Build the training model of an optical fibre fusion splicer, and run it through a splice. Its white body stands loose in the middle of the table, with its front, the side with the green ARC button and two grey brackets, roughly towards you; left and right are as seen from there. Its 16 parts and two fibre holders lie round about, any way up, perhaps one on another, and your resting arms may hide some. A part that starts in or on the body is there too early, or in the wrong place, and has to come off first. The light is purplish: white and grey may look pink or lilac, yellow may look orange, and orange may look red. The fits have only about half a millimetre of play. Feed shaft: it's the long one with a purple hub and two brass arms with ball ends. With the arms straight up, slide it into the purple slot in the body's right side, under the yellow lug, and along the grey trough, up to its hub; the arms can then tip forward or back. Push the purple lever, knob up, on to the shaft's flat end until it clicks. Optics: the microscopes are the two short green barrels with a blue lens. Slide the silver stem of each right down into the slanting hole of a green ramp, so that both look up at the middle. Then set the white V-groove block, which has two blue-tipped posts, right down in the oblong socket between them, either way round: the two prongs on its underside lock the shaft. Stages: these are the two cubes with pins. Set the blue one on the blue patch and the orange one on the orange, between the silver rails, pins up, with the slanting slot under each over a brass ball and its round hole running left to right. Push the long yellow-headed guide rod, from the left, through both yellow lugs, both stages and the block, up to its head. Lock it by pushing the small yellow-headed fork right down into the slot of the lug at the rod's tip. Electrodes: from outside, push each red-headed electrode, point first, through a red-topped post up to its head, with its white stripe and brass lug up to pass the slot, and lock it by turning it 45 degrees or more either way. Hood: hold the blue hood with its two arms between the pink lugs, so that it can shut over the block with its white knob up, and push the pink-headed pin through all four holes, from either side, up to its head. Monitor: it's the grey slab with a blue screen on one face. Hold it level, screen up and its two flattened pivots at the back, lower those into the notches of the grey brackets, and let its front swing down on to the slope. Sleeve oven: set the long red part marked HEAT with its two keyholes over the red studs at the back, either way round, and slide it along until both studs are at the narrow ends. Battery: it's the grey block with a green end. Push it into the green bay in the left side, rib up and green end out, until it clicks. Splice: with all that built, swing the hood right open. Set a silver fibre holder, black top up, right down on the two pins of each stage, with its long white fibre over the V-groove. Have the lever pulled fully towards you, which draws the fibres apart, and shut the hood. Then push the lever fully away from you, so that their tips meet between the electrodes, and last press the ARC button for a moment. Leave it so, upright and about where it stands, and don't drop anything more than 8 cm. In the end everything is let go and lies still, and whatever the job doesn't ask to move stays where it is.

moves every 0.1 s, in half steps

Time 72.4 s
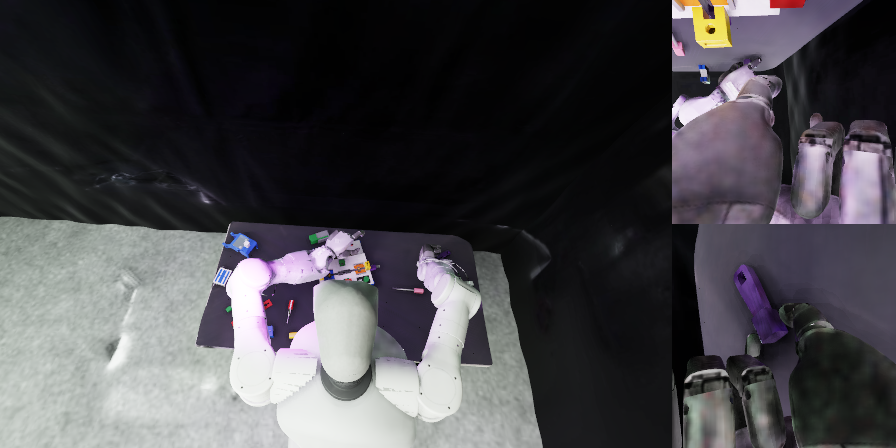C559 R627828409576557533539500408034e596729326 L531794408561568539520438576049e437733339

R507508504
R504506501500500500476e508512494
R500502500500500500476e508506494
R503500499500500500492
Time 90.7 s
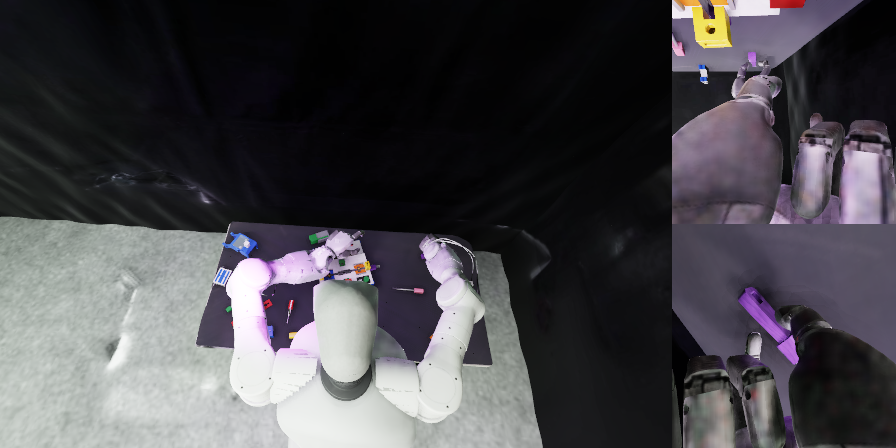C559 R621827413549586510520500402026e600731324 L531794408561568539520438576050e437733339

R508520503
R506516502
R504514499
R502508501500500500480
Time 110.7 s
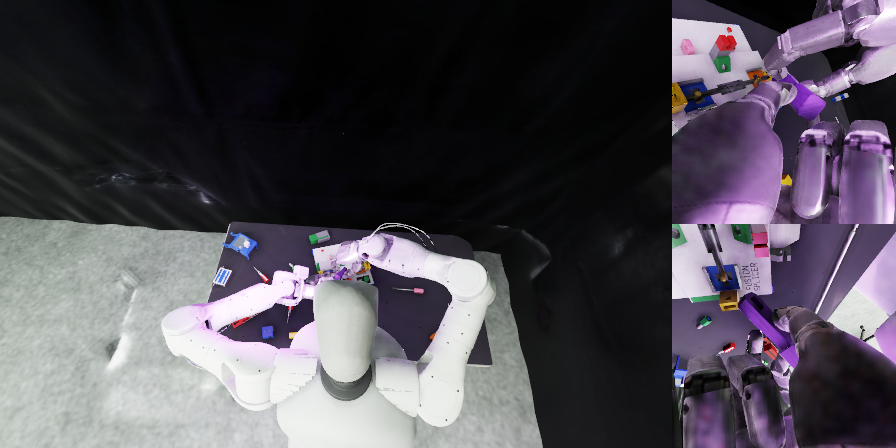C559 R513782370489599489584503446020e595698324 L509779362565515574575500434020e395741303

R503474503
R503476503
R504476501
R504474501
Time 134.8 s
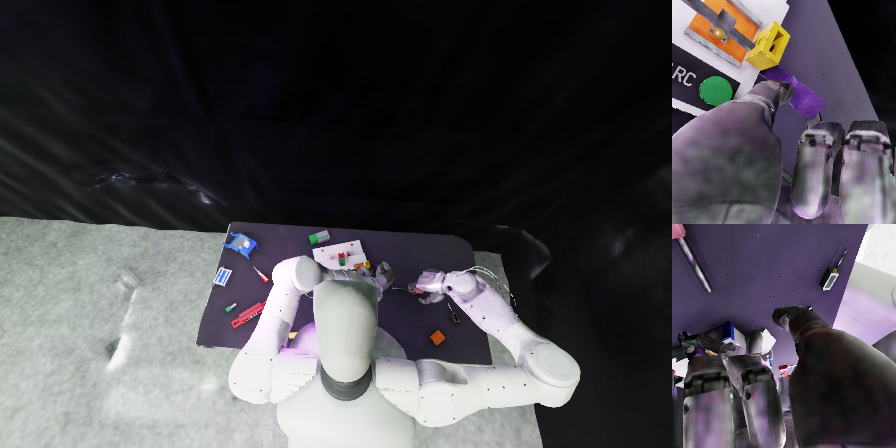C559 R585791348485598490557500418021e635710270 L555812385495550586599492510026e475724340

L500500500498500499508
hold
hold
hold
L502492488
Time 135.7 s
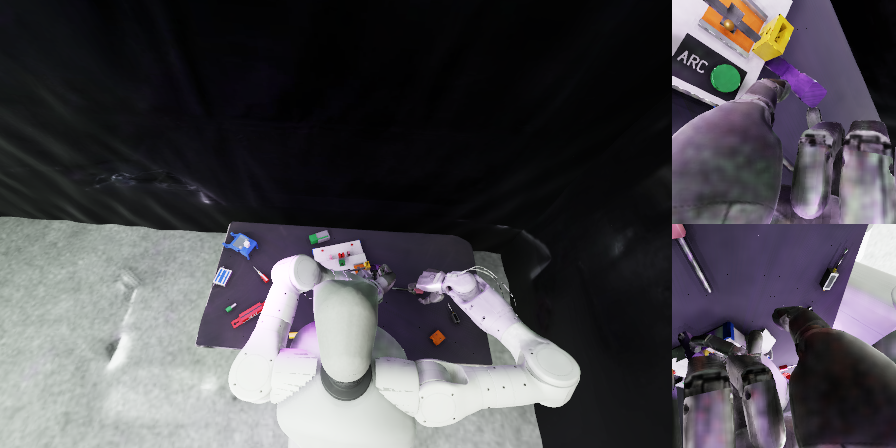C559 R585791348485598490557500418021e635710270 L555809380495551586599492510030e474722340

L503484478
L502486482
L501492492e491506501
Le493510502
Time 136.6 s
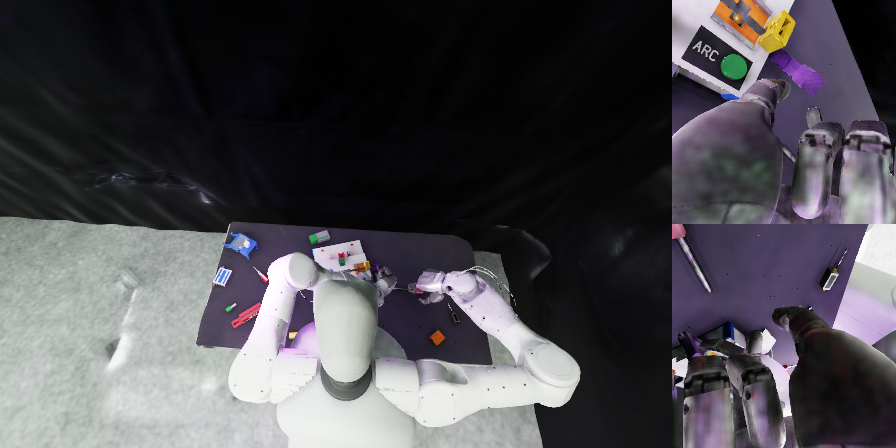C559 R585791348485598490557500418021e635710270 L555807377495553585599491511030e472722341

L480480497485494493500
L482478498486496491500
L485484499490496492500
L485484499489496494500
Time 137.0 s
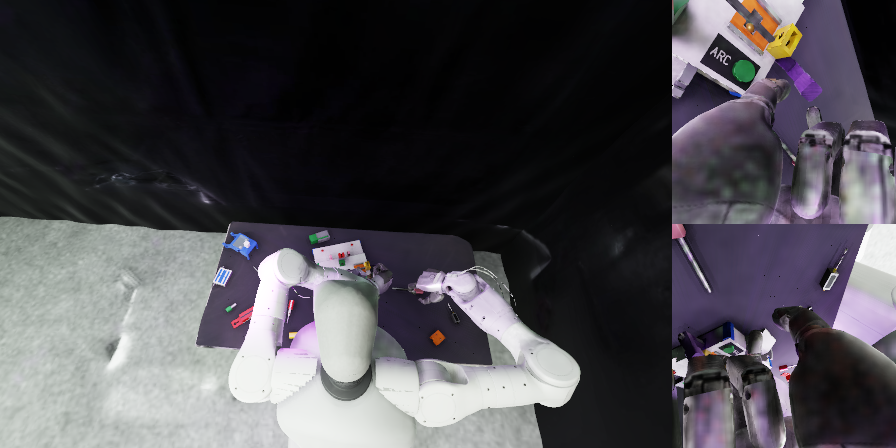C559 R585791348485598490557500418021e635710270 L551803376495561579598487516030e465718342

L482482496487496494500
L480480497486496491500
L482480498486496491500
L485484499489496494500
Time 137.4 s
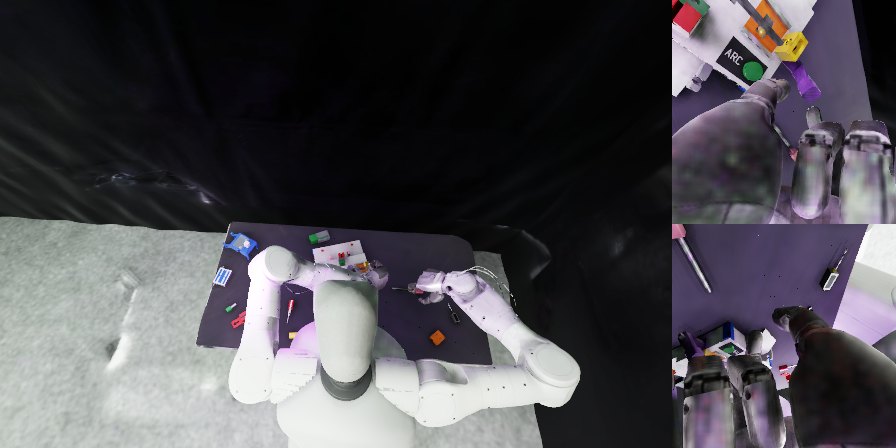C559 R585791348485598490557500418021e635710270 L547798375497569572596483520031e456715343

L486484497489496494500
L482480496488496492500
L480478497486496491500
L482480498485496493500
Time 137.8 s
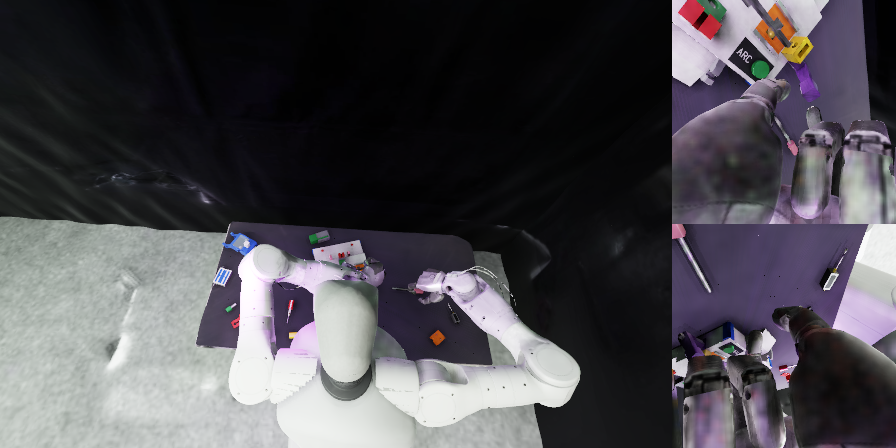C559 R585791348485598490557500418021e635710270 L543794374499576565595480525031e450713342

L485484499489496494500
L485484499490496492500
L482482496488496492500
L480480497485496493500
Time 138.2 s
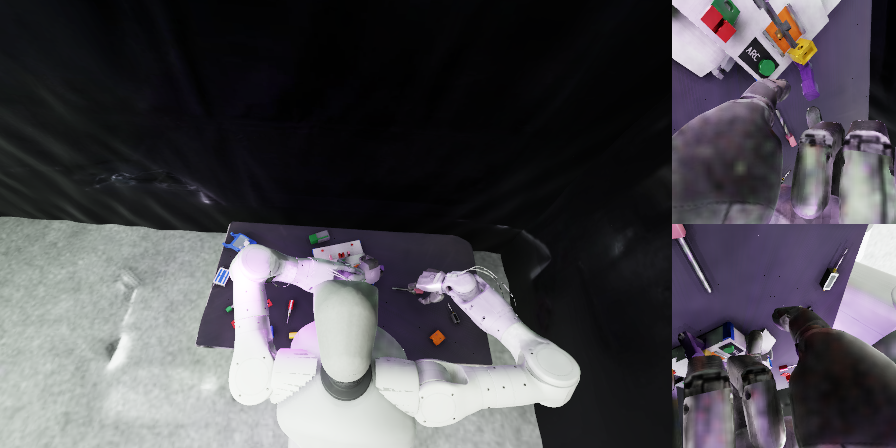C559 R585791348485598490557500418021e635710270 L540791374501581559593478529031e444712341

L482478498485496493500
L485482499490496492500
L486484497490496492500
L482482496485494493500
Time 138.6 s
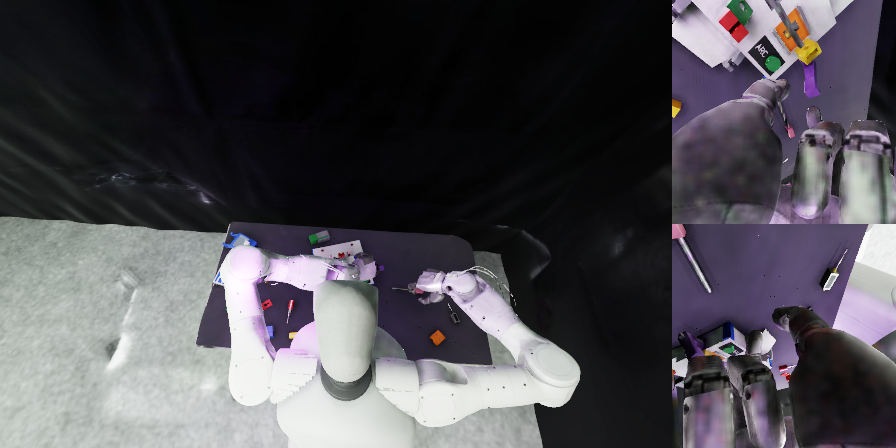C559 R585791348485598490557500418021e635710270 L536786373504587549591476535031e437710340

L480480497486494491500
L480480497488496492500
L485486499489496494500
L486486497489496494500
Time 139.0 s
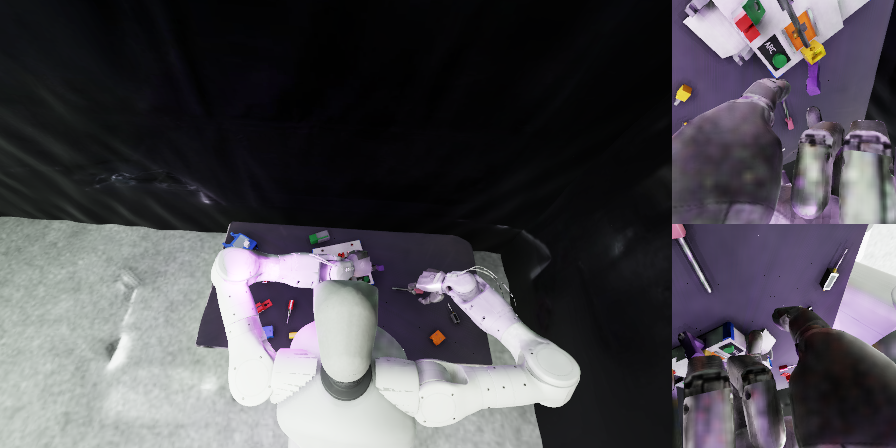C559 R585791348485598490557500418021e635710270 L532783372508591541588474540031e430710337

L480484495488496492500
L480482497486494491500
L480480497486494491500
L486486497492496493500
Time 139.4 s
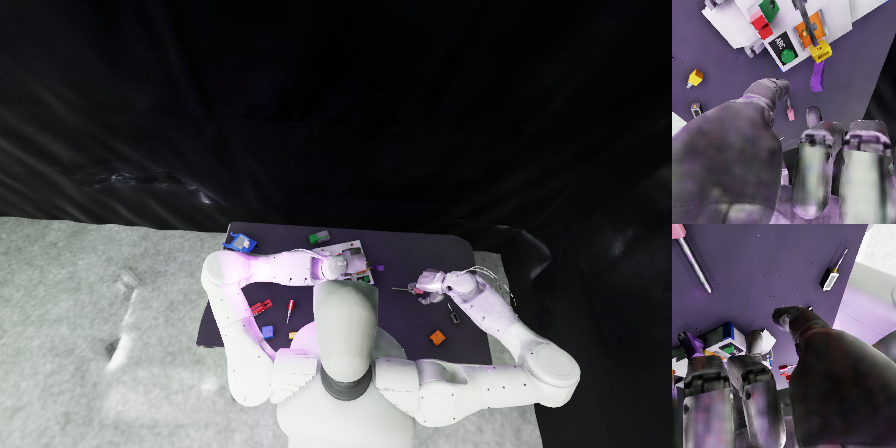C559 R585791348485598490557500418021e635710270 L528779371511594533585473545031e425709335

L485488499490494492500
L480484495486494491500
L478484497486494491500
L478484497486494491500
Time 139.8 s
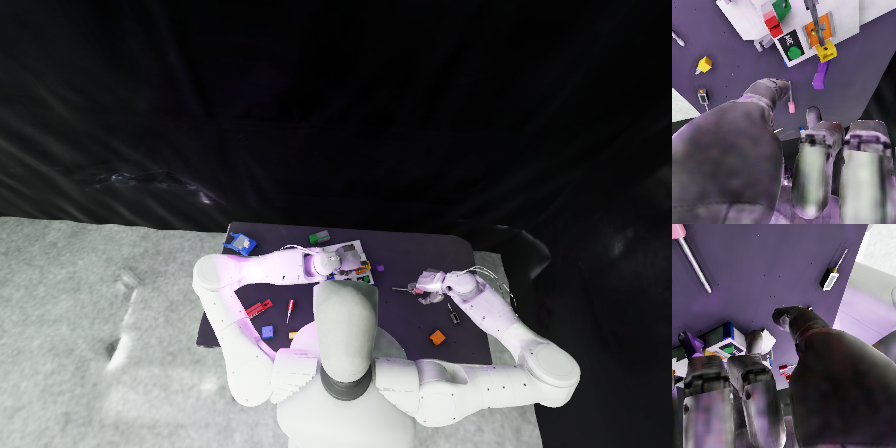C559 R585791348485598490557500418021e635710270 L524776370516596524581473552031e419710332

L486488497491496495500
L486488497491494495500
L480486495488492492500
L475486498486492491500
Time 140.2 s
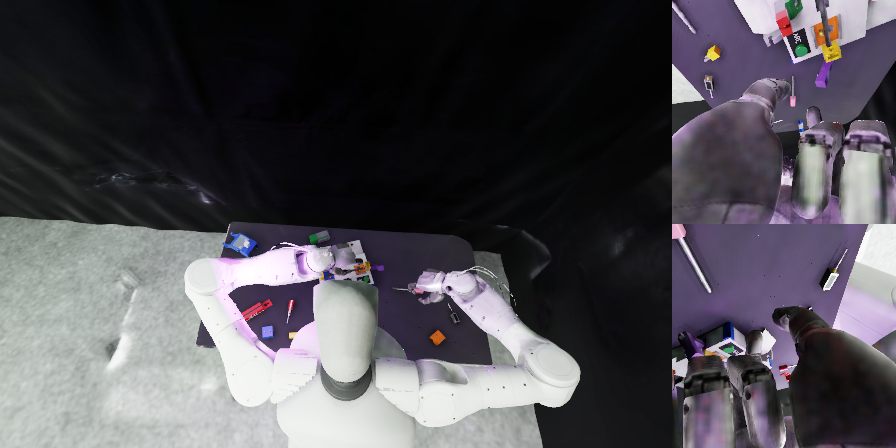C559 R585791348485598490557500418021e635710270 L520773369520596517577474558031e414710329

L478486497486494491500
L488490498494496494500
L486490497492494493500
L478488497486492491500
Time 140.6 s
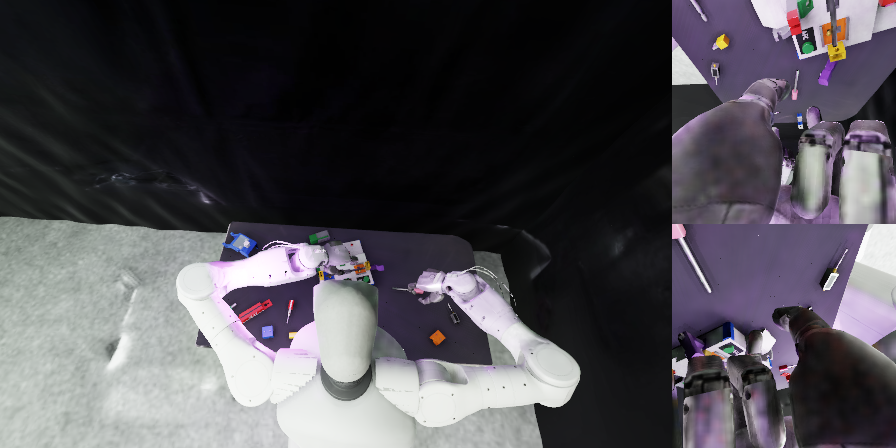C559 R585791348485598490557500418021e635710270 L516771369525596509573474564031e409711325

L476488496486492491500
L476488496486492491500
L476488496486490491500
L474490495486490491500
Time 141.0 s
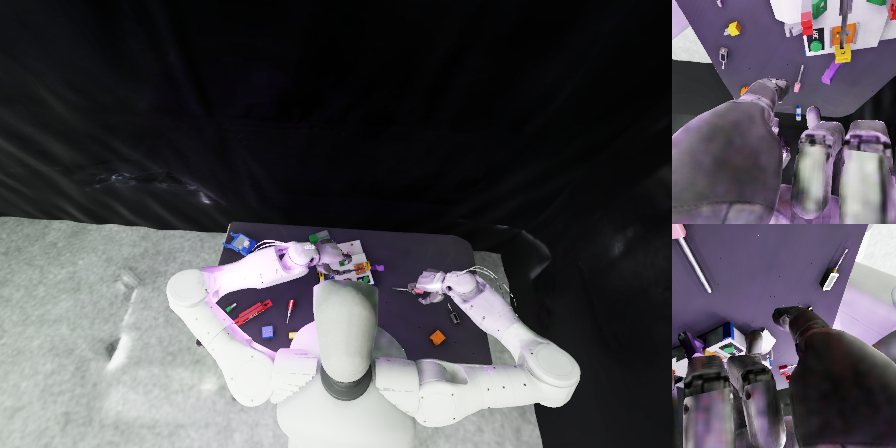C559 R585791348485598490557500418021e635710270 L511768367532595501566477571031e404713320

L474490495486490491500
L476490496488490492500
L476492496488490492500
L474492495486490491500
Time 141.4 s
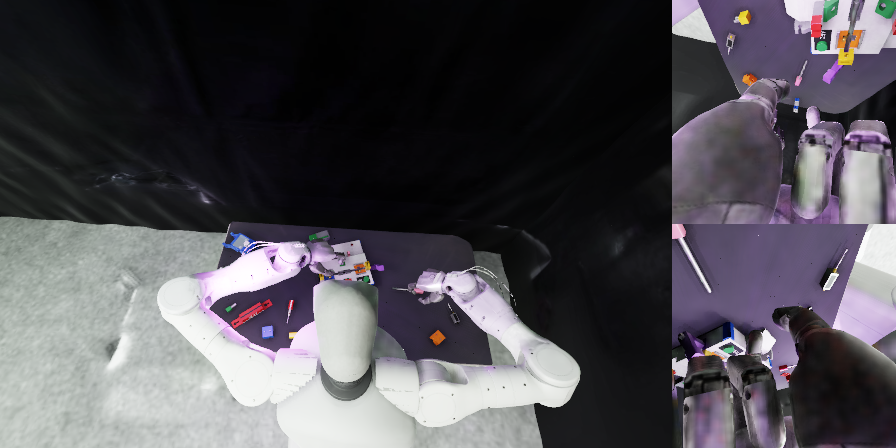C559 R585791348485598490557500418021e635710270 L506766366538592494559480578031e400714315

L472492495486490491500
L474492495488490492500
L474494495488490492500
L474494495488488492500
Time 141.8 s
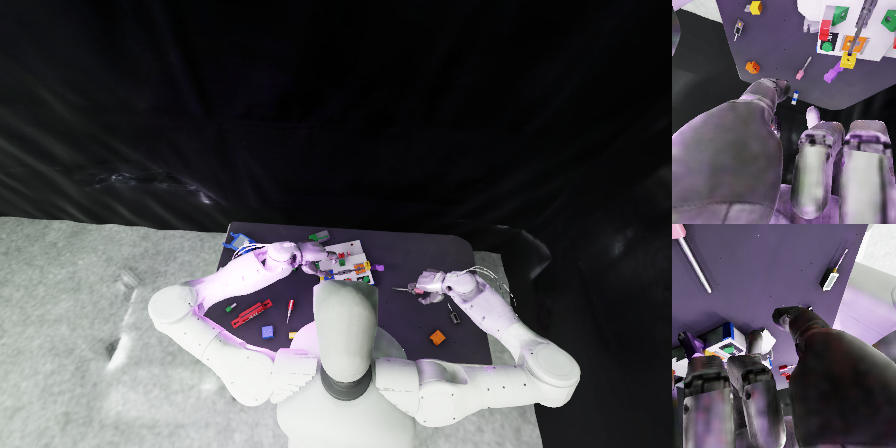C559 R585791348485598490557500418021e635710270 L500765365545589489552484584031e396715310

L474494495487488494500
L474496495487488494500
L484496499493494496500
L484498499493494496500
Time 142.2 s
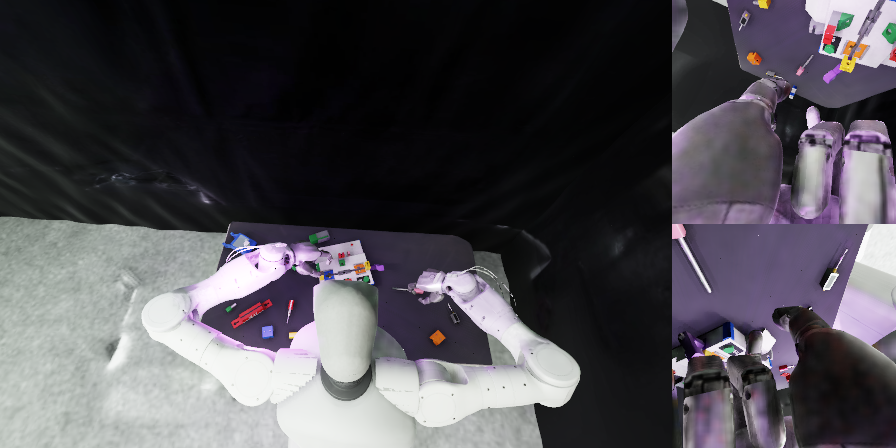C559 R585791348485598490557500418021e635710270 L496764364549586485546489588031e393717304

L476496496490490492500
L472496495490488492500
L472496495489488494500
L482498498493490496500
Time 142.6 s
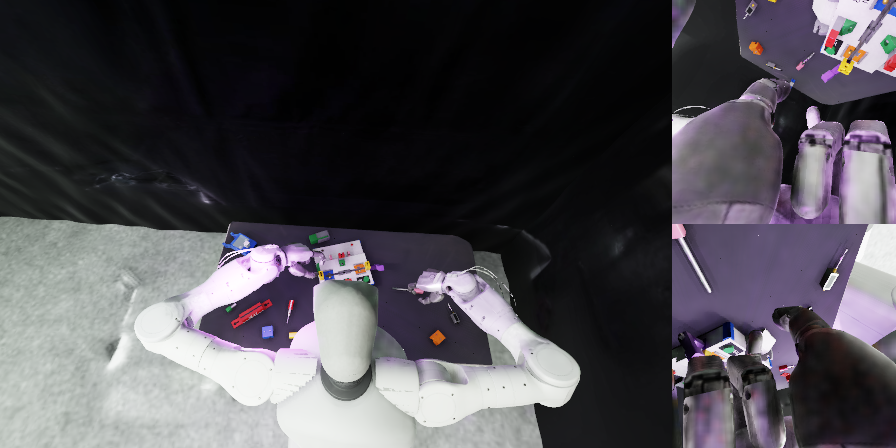C559 R585791348485598490557500418021e635710270 L490763363555582483538494592031e390718298

L482498498493490496500
L474498495491488495500
L472500495491488495500
L472500495489488494500
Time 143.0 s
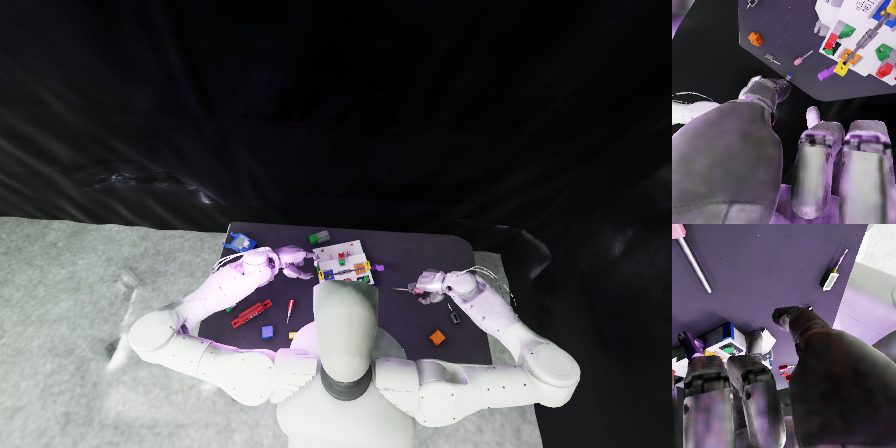C559 R585791348485598490557500418021e635710270 L485763362560578483530498595031e388720293

L478498497491490495500
L480500497493490496500
L476500496493488496500
L472500495491486497500
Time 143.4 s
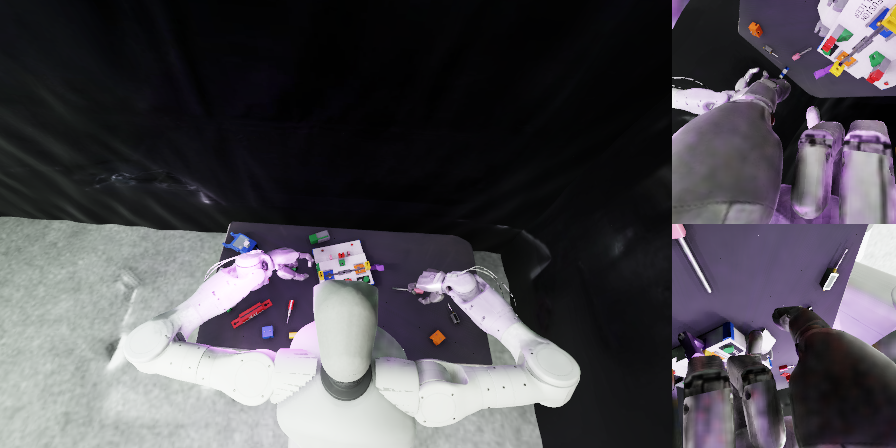C559 R585791348485598490557500418021e635710270 L481762362563575483523502597031e386721288

L472500495491486497500
L476500496493488496500
L476502496495488496500
L472504495492488497500
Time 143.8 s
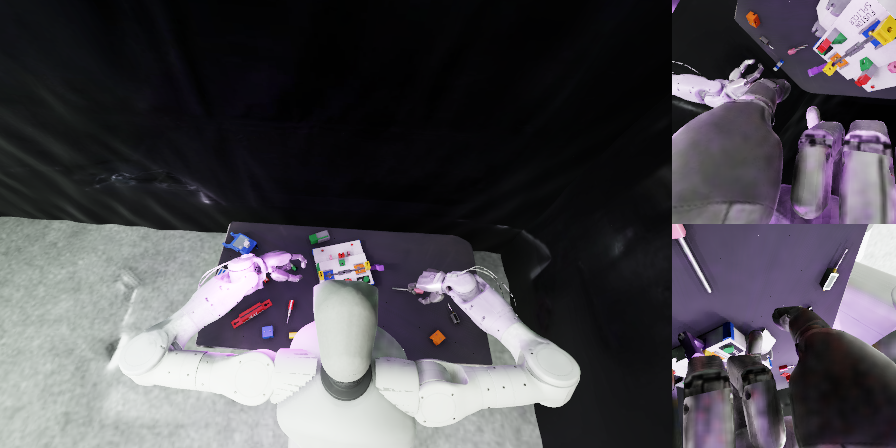C559 R585791348485598490557500418021e635710270 L475763360567572485513508599031e385723280

L472504495492488497500
L474502495492486497500
L472502495492486497500
L472504495494488498500
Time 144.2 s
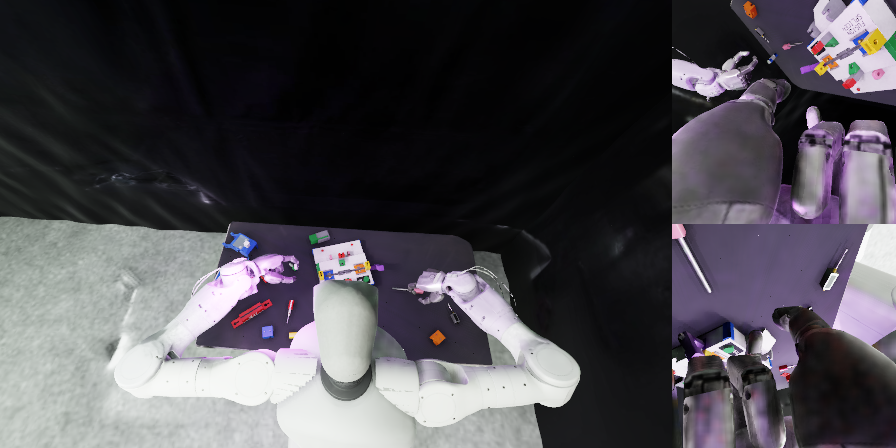C559 R585791348485598490557500418021e635710270 L469763359570570488504514599031e384724273

L472504495494488498500
L472504495494488498500
L474506495494488498500
L474506495494486498500
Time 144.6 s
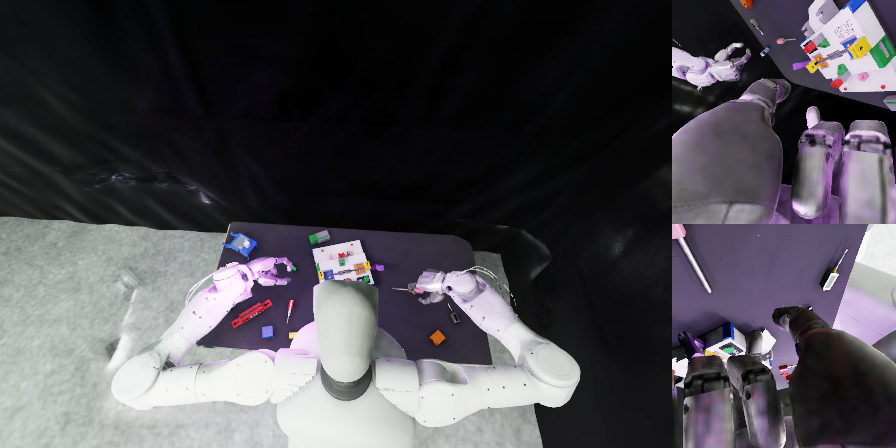C559 R585791348485598490557500418021e635710270 L463764358572569491495518598031e385726267

L476504496496488499500
L476506496496490501500
L474508495496490501500
L474508495496490499500
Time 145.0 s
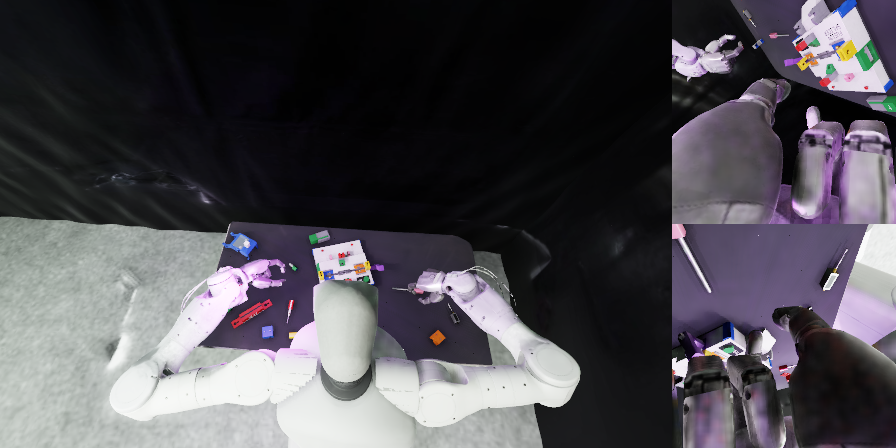C559 R585791348485598490557500418021e635710270 L458765357573568495487521597031e385727261

L474508495496488501500
L475508494496488501500
L475506494497488501500
L478506497497492501500
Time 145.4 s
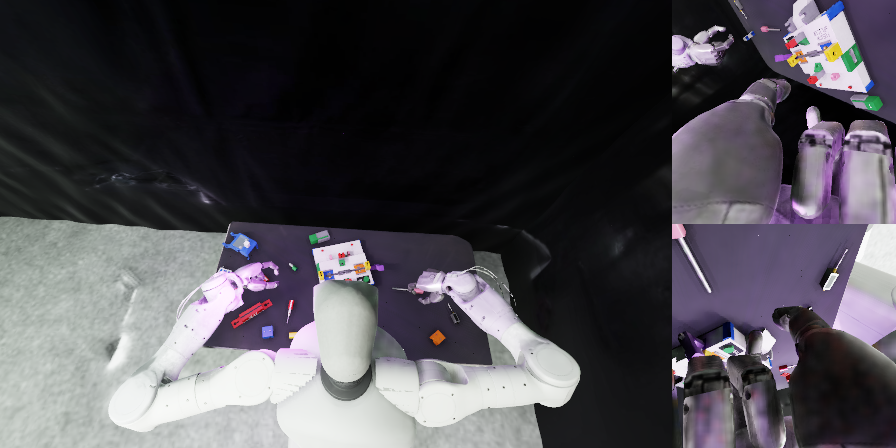C559 R585791348485598490557500418021e635710270 L453767356573569499480523595031e386727256

L480508497498492499500
L477508494497490501500
L474510495497490503500
L474510495499490502500e504486482
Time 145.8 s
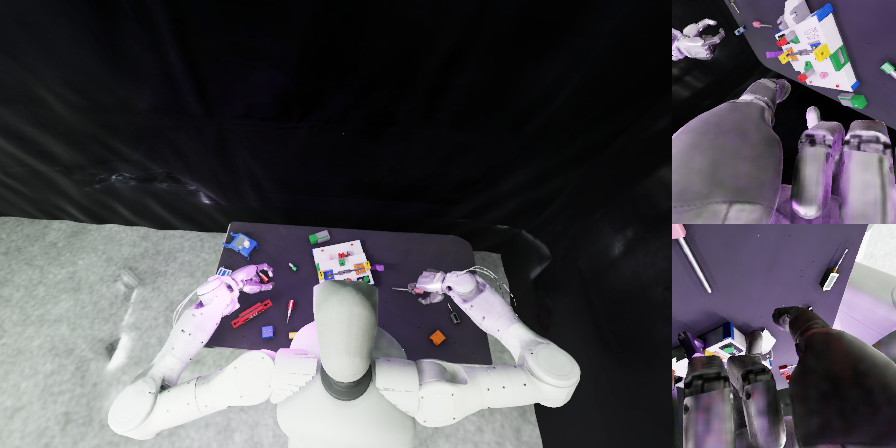C559 R585791348485598490557500418021e635710270 L447769355572569503473524593031e387728252

L474510495499490502500e504484482
L475512494497490503500
L474512495497490503500
L480508497497492501500
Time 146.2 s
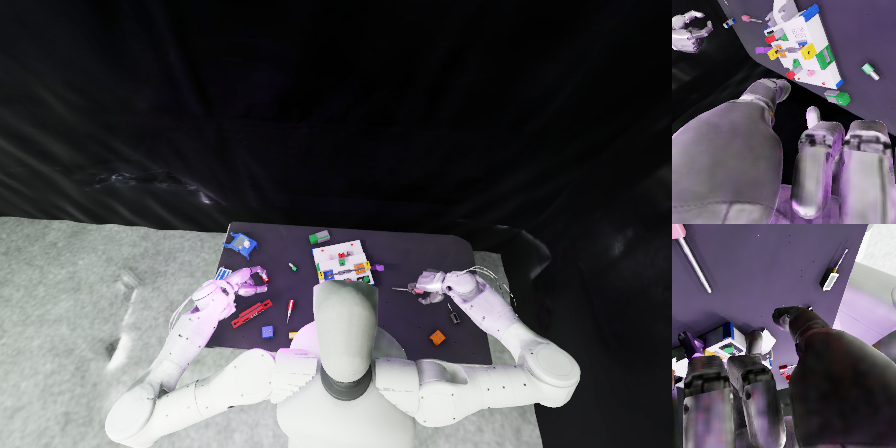C559 R585791348485598490557500418021e635710270 L443771354571571506467525591031e388726249

L480510497499494502500
L478512497501492503500
L477512494499492504500e504482489
L477514494499492504500e501478490
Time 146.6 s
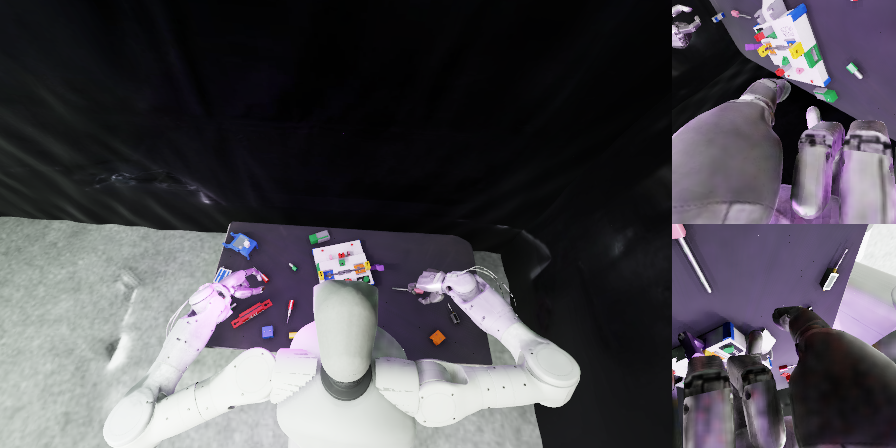C559 R585791348485598490557500418021e635710270 L437773353568572510460525588031e389724246

L477516494499492504500
L476514496499492504500
L476514496499492502500
L476512496501492503500
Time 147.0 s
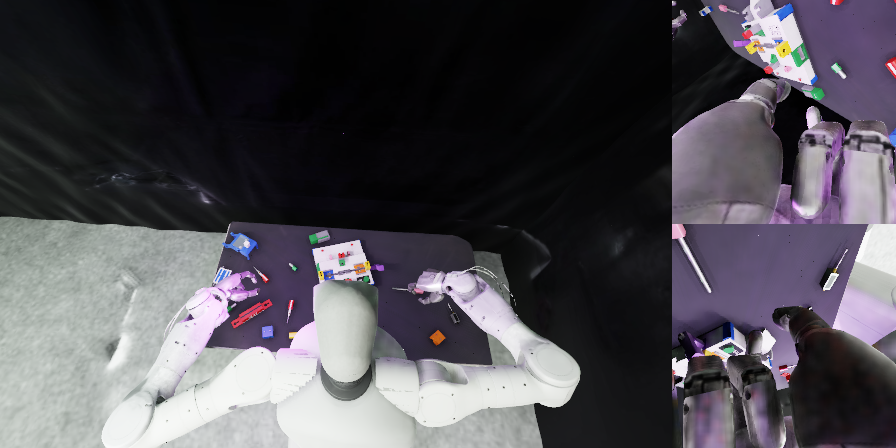C559 R585791348485598490557500418021e635710270 L432776352566574514455524586031e390722243

L479514495501494504500e501480496
L479516495499494504500e500476500
L479518495499494504500
L478518497501496503500
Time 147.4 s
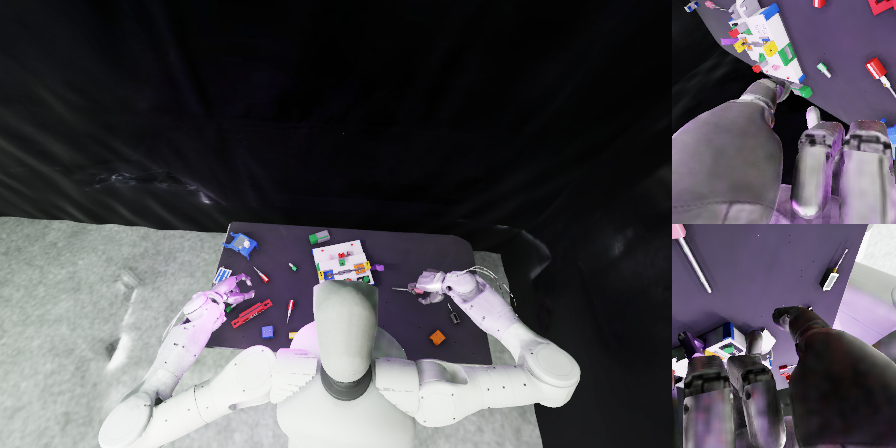C559 R585791348485598490557500418021e635710270 L428780351563576517451523584031e390719242

L478518497501496503500
L480516495501494504500
L480516495501494504500e499478502
L479516495501494504500e498474506
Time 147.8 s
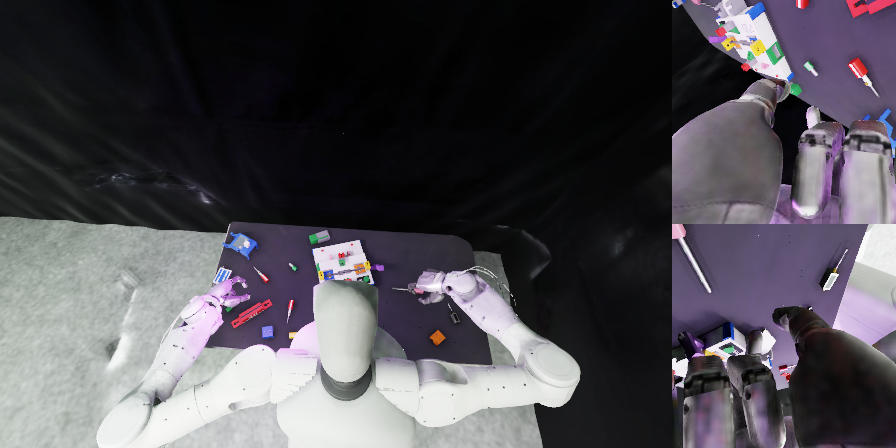C559 R585791348485598490557500418021e635710270 L424783350561577520447521582031e391717242

L480518495
L482518498501496503500
L482520496501496504500
L480520495501498504500
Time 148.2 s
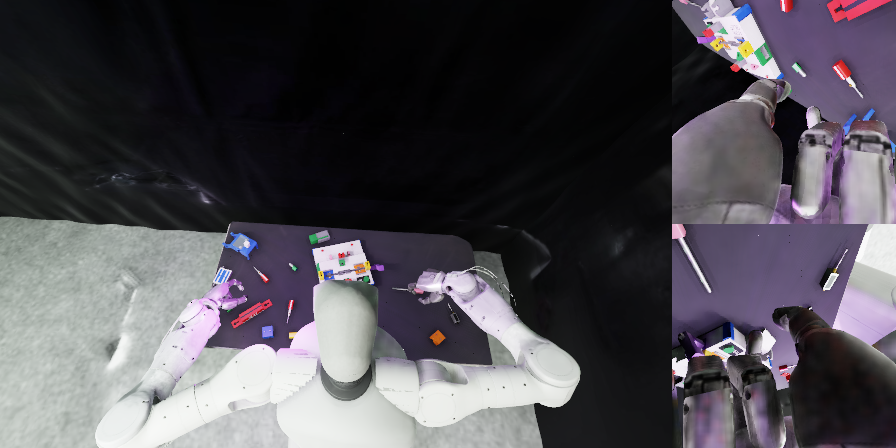C559 R585791348485598490557500418021e635710270 L419787349558579522444519581031e390715243

L480518495501496503500e496480511
L482518496501496503500e495478515
L483522494501498504500
L482520496501498504500
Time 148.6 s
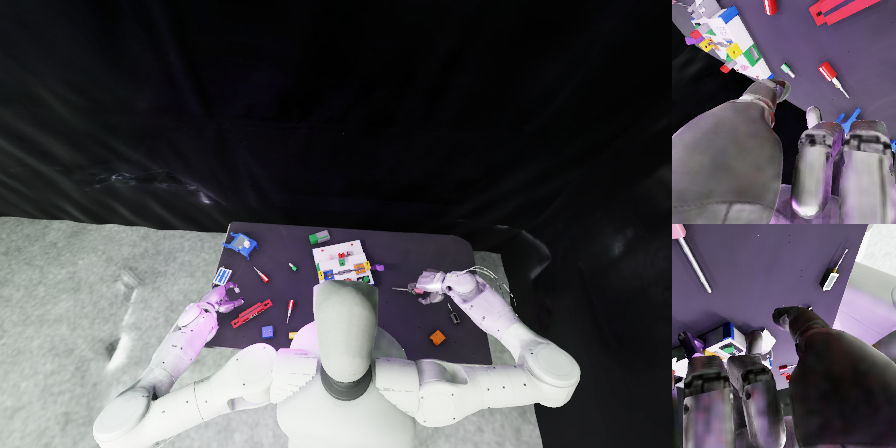C559 R585791348485598490557500418021e635710270 L415791348555580524442517580031e390713244

L482520496501498504500
L484520497501498504500
L484520499501498503500e494486517
L482520498503498503500e494484519
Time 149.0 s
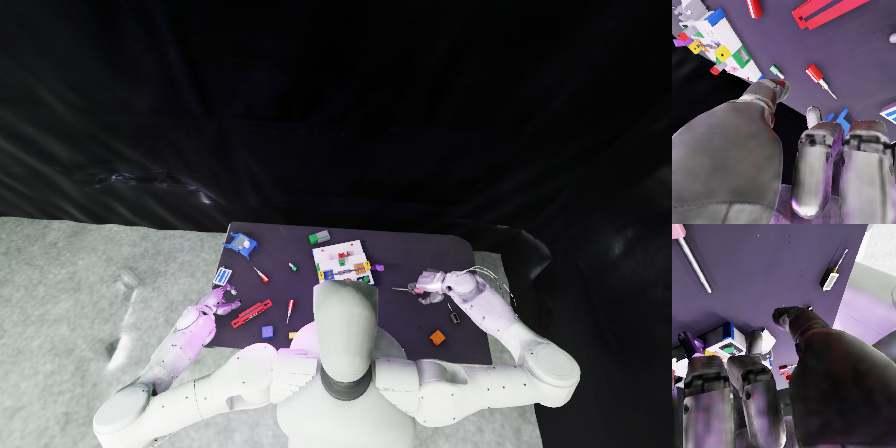C559 R585791348485598490557500418021e635710270 L411796347552581526440514579031e389712247

L483522494501498504500
L484522497501498504500
L484520497
L484518497501498503500
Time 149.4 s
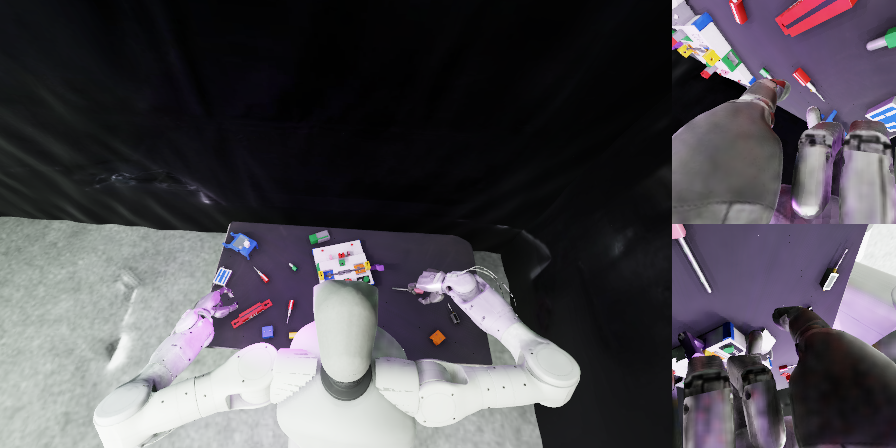C559 R585791348485598490557500418021e635710270 L407800346550583527438512578031e388711249

L484520497502498505500
L484522497e495492521
L484522497501498504500e494492525
L484522497501498504500
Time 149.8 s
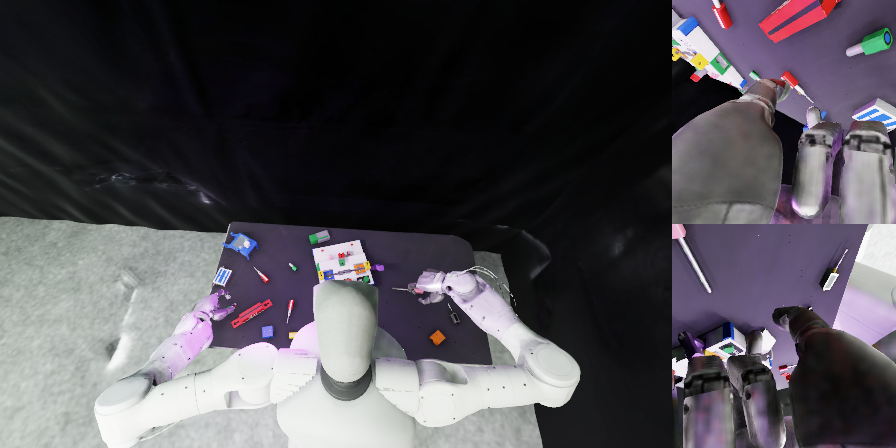C559 R585791348485598490557500418021e635710270 L403805346546584529437509577031e387711252

L482522496502500505500
L484520497
L484520497501498503500
L486520497501498503500
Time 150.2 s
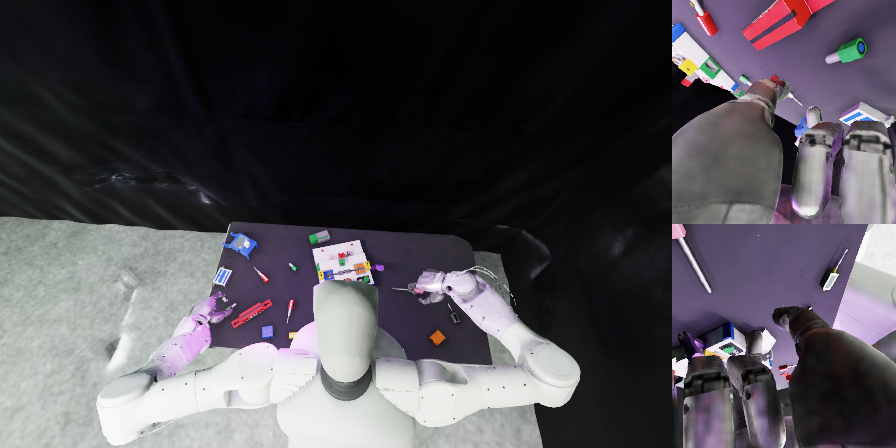C559 R585791348485598490557500418021e635710270 L400809345544585530436506577031e387712255

L494512500
L494510500501498503500
L488512498
L488514498501500503500e495496520
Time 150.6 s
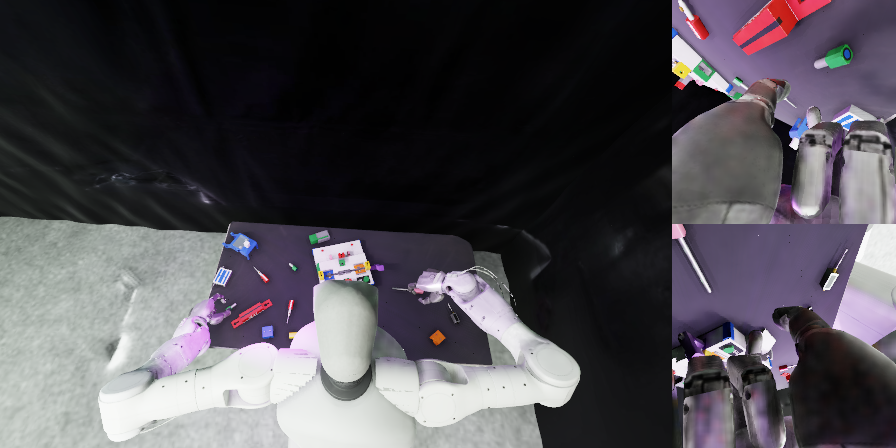C559 R585791348485598490557500418021e635710270 L397812344542585531435504576031e386713257

L490514499e497496522
L492514497501500503500
L492510499
L492510497499498502500
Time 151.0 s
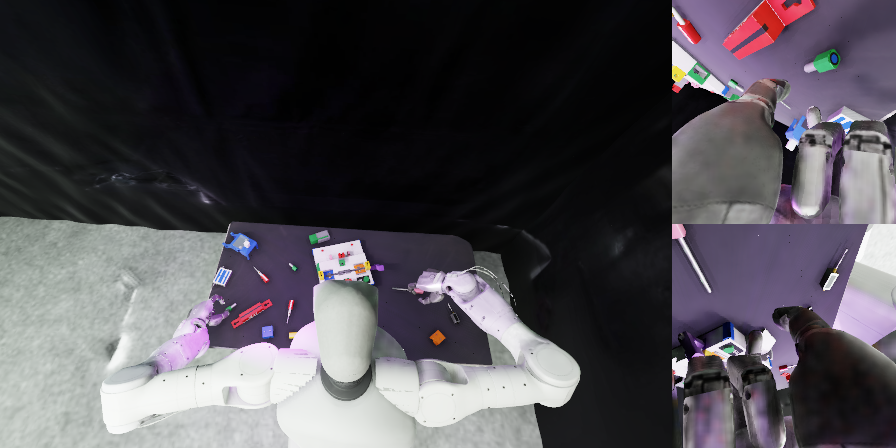C559 R585791348485598490557500418021e635710270 L396814344541586532435503576031e386713259

L494508498
L494508500501500503500
L494508500
L496508499
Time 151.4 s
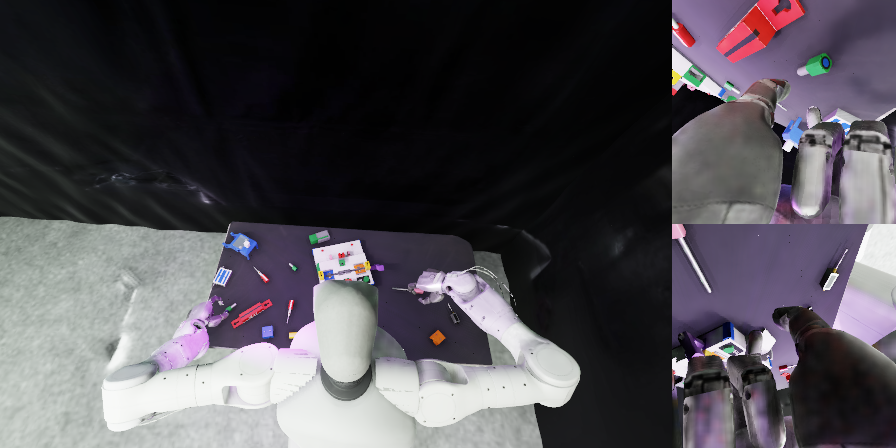C559 R585791348485598490557500418021e635710270 L394816344539586532435501576031e385713261

L496506501
L496506501502498501500
L496506499
L496506499
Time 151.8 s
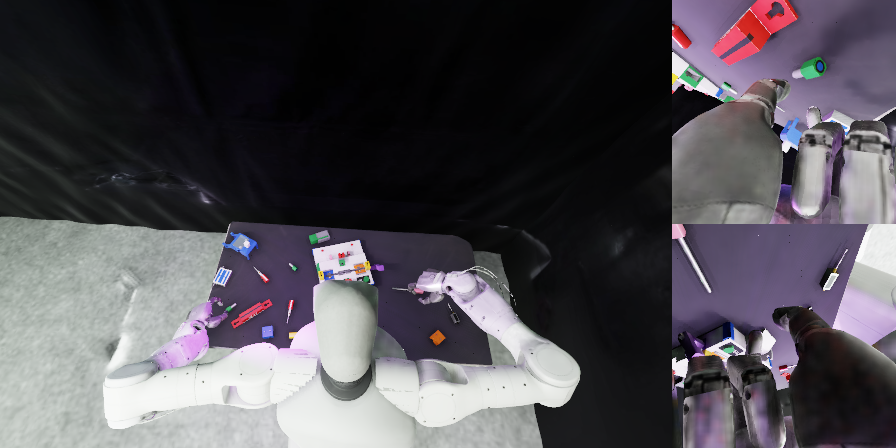C559 R585791348485598490557500418021e635710270 L393817343539586533434501575031e385714262

L496506501499500502500
L496506501
L494506500
L496506501501500503500
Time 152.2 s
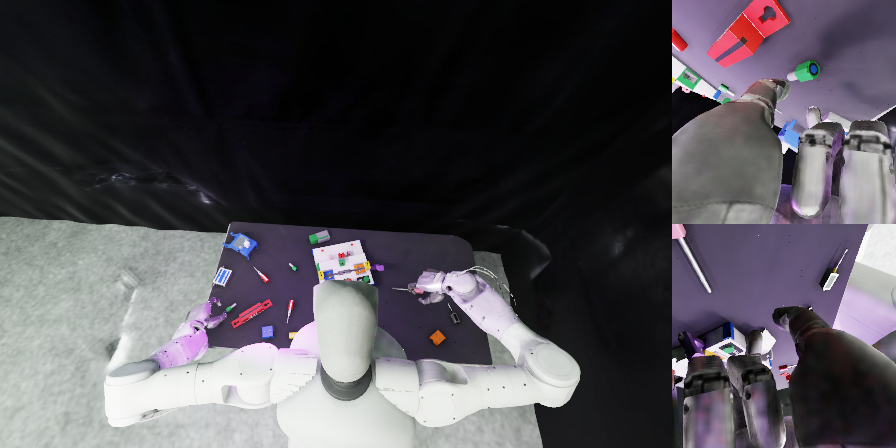C559 R585791348485598490557500418021e635710270 L392819343538586533434500575031e385714262

L498504499
L498502499
hold
hold
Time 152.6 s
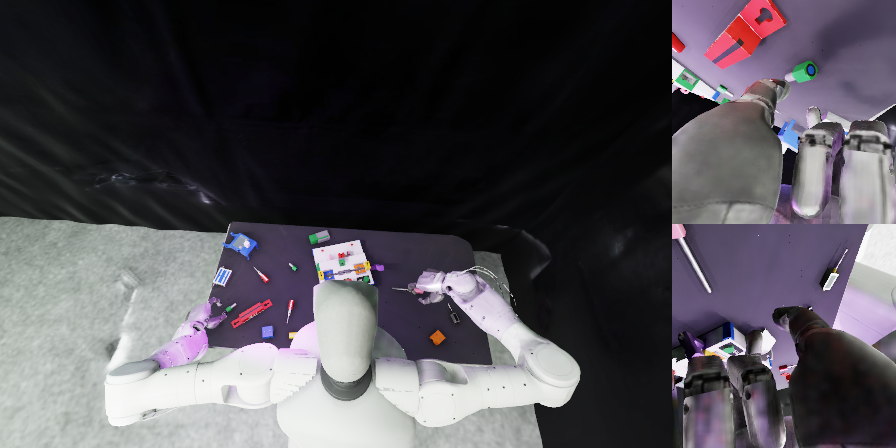C559 R585791348485598490557500418021e635710270 L392819343537587533434499575031e385715263

hold
L505512504
L508522509500498500500
L509524510
L509524510
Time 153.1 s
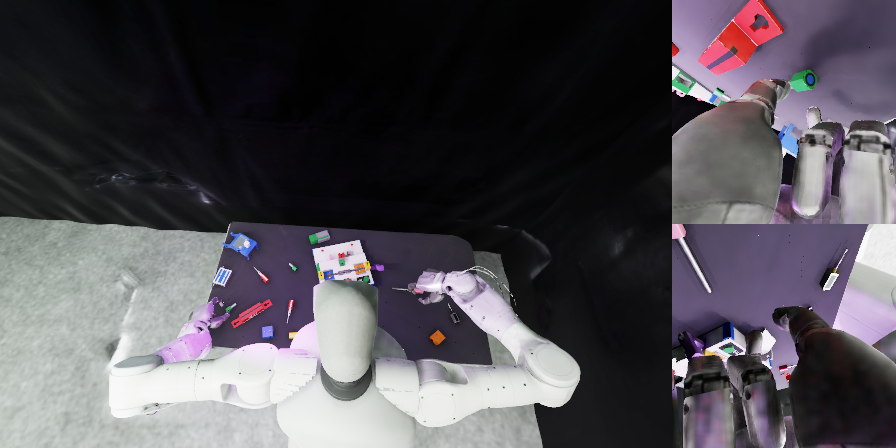C559 R585791348485598490557500418021e635710270 L393823345537587533434499575031e384717267

L509524510
L509522510
L508518507
L506514506
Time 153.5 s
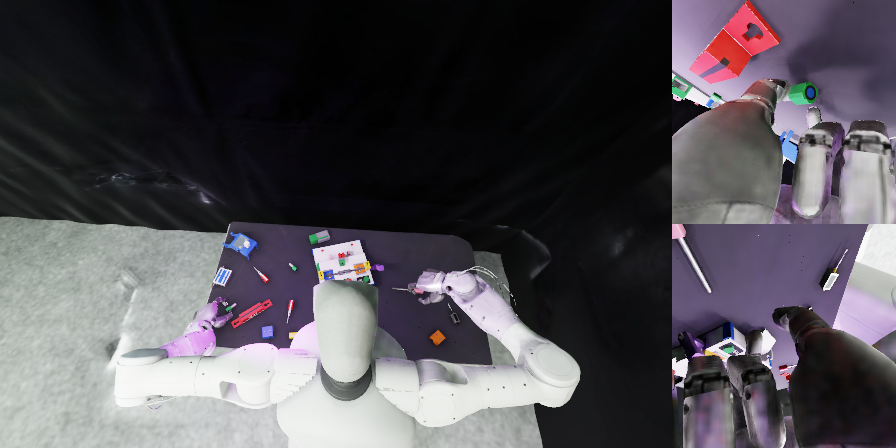C559 R585791348485598490557500418021e635710270 L395828347537587534434499575031e384720272

L504514506
L503508503500498500477
L502502501500498500477
L500500500500500500494
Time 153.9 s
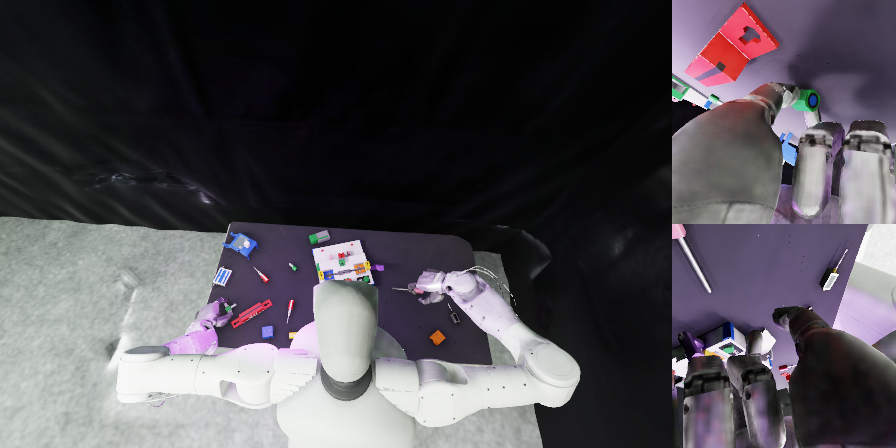C559 R585791348485598490557500418021e635710270 L396829347537587534433499575014e384721274

hold
hold
hold
L500488500
L500476500
